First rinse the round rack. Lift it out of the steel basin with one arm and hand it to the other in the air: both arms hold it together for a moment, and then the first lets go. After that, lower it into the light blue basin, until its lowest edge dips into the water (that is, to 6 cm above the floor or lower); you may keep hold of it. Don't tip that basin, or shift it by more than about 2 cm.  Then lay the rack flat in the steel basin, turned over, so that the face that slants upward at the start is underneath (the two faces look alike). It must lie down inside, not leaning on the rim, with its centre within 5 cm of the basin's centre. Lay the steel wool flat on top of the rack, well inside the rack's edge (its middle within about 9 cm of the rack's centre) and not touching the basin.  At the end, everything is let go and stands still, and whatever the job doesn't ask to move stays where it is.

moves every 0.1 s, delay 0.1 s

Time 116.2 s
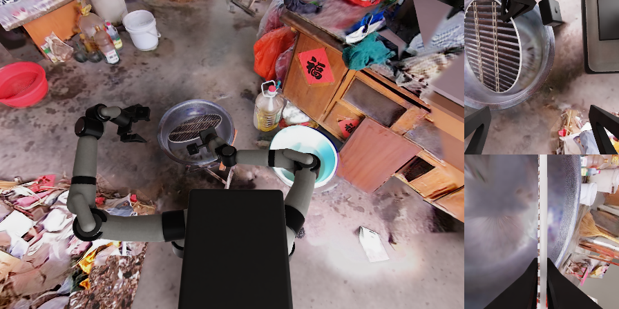C560 R471752428455558568469419549007e569705363 L425709401551585510499512401088e409686306

R498511501
R497509500
R497507499
R497504498
R498504499
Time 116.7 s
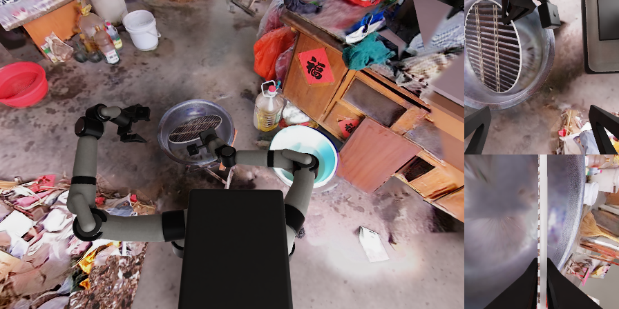C560 R471754428455559568469419550007e568706364 L425709401551585510499512401088e409686306

R498504499
R498504499
R498504499
R498504499
R499503499
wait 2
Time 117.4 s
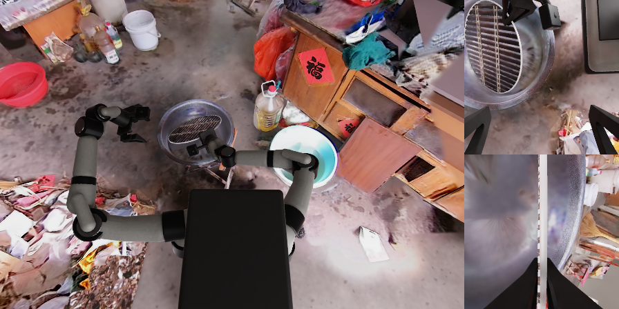C560 R470755428455558568468419549007e568707364 L425709401551585510499512401088e409686306

hold
R499503501
R498504503
R496507505501500500494
R495509506502499501494
R495508504500499500508
R498508502
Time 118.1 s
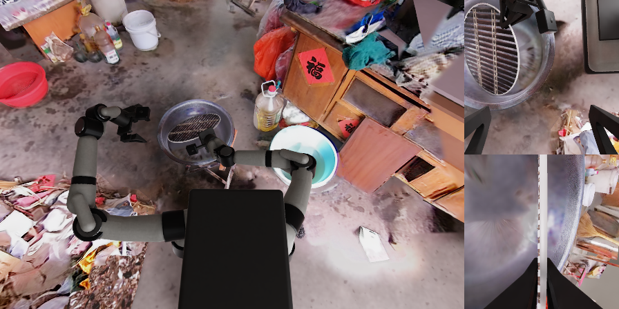C560 R469757431454556569469417547007e566708365 L425709401551585510499512401088e409686306

R500508500495500497514
R501510499493500495509
R502513497489501493517
R502513496488500492511
R502514495485500491519
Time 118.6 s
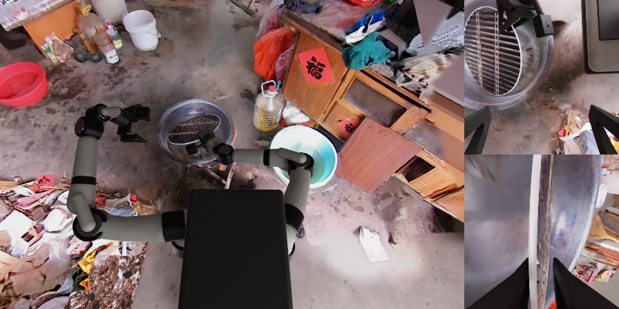C560 R469761431458566563463425555027e564707366 L425709401551585510499512401088e409686306

R503514495484501490513
R502513494484500489519
R501514493484500489512
R502515494484500490518
R501517494485500491512
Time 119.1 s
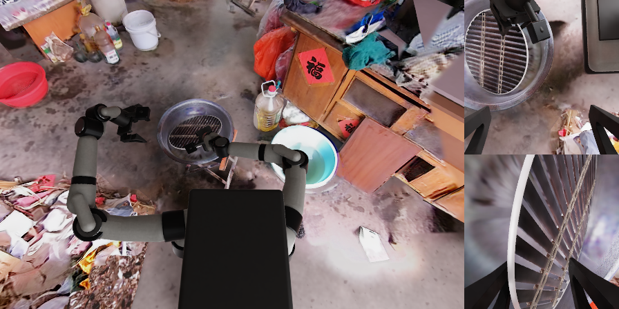C560 R470769430471585544453448571054e558704366 L425709401551585510499512401089e409686306

R502518494485500491517
R501518493485500491511
R501518492487500492513
R501518492488500493508
R502520491488500493510
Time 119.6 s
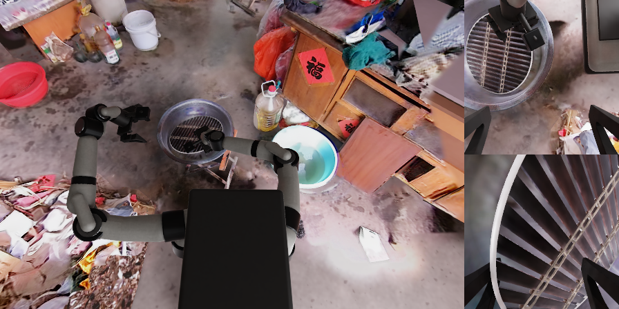C560 R471776429483595527447468579077e551705368 L425709401551585510499512401089e409686306

R503521491489500493506
R503518490491500494506
R504515489492500495500
R506511488494500497500
R507507488496500498500
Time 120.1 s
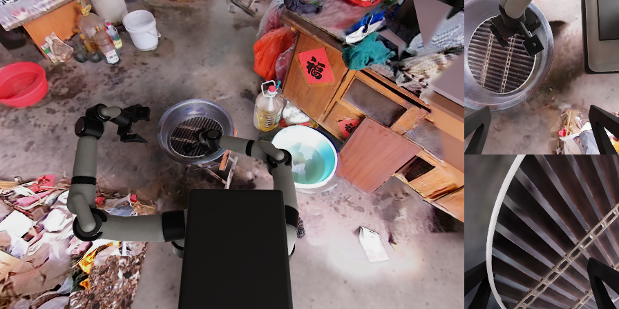C560 R471782427489598517446480582084e547707368 L425709401551585510499512401089e409686306

R507498489497500498500
R507490490
R507475491498501500500
R507464492499501500500
R507451495502501501500
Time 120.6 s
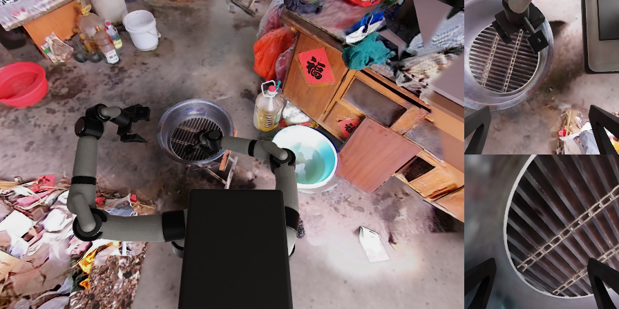C560 R473775424488598517445479581084e550702367 L425709401551585510499512401089e409686306

R507446494504501502500
R507458493502501502500
R507471495501501501500e512490494
R506488495e507498498
R505499494497501499500
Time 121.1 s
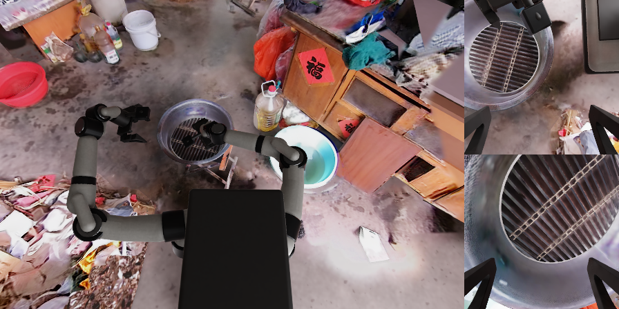C560 R473756424483595525446470579084e555694363 L425709401551585510499512401089e409686306

R505505494496501498500
R505504494497501498500
R504503495497501498500
R504503495497501499500
R504503495497500499500
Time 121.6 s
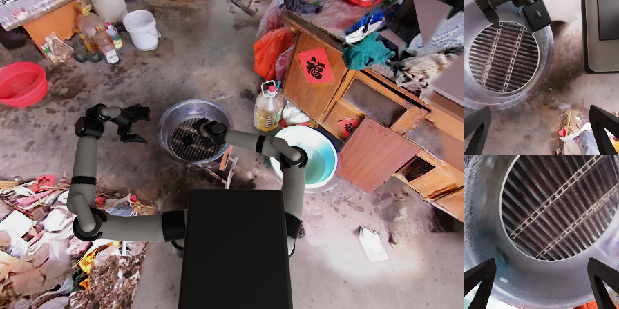C560 R474755424484595525447470579084e556694363 L425709401551585510499512401089e409686306

R504503495497500498500
R503503495497500498500
R504503495497501498500
R504503494497501498500
R503504494497500499500
R503503495497500499500
R503503494497500499500
R503503495497501498500
R508503491497499498500
R512504487496497498500
R523503479496494497500
R532504474496492496500
R527504479496494496500
R527502482497495496505
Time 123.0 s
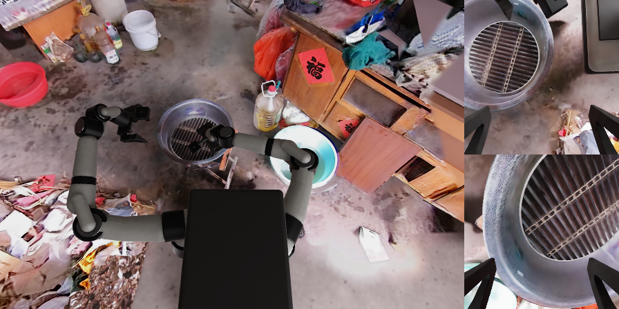C560 R481756417483596522438472574084e565691359 L425709401551585510499512401089e409686306

R530503475496492496505
R535504471496490495500
R526503483497496496500
R526506483497496496500
R529510478497493496500
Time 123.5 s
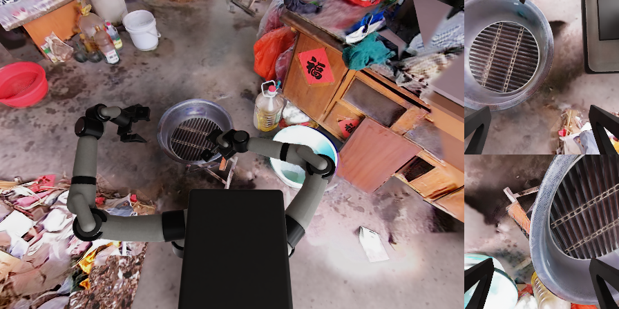C560 R491756408483597519429475565088e576688351 L425709401551585510499512401089e409686306

R536513475497492495500
R536514481498493496500
R533516482498493497500
R533519482498494497500
R522513488498497498500
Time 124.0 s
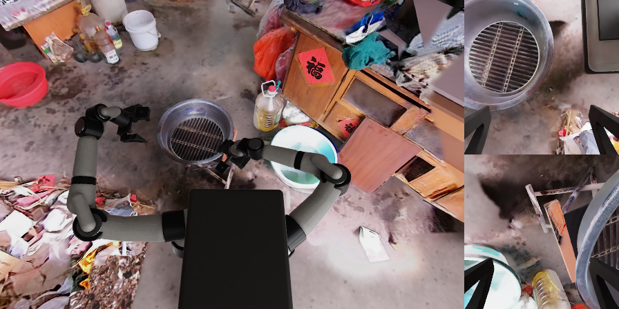C560 R507764399486598515418481555088e585688343 L425709401551585510499512401089e409686306

R520513488498496499500
R523517487499494499500
R532524483497495498500
R522517487497497498500
R520514488498496499500
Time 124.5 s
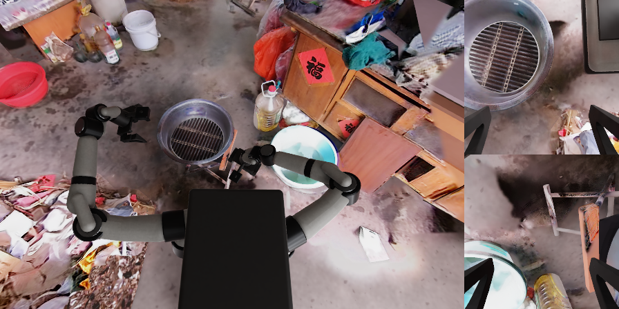C560 R518771394488599512414484548088e592689336 L425709401551585510499512401089e409686306

R523518484499494499500e514507486
R532524481497494498500
R522517486497497498500
R520515488498497498500
R524518487499495498500
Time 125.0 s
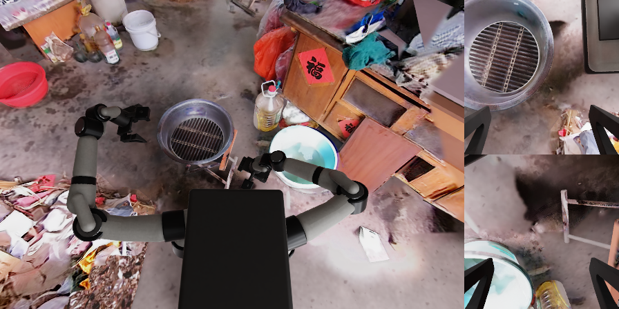C560 R527778389489599510409485539088e596691331 L425709401551585510499512401089e409686306

R531524482497494498500
R522516487498497499500
R521514489499497499500
R526518487499496498500
R532524482497495498500
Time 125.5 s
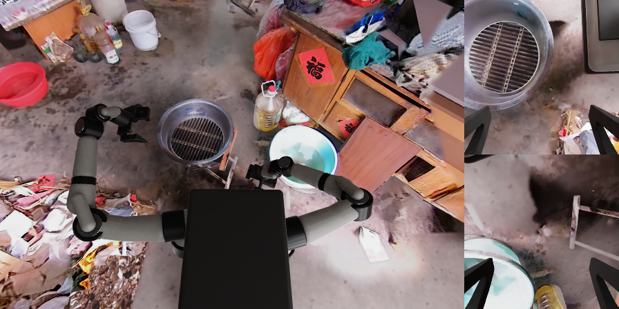C560 R537786383490599509405487529088e599692326 L425709401551585510499512401089e409686306

R522516489498497499500
R522514490498497498500
R525518487498495498500
R532524483498495498500
R522516487498498499500
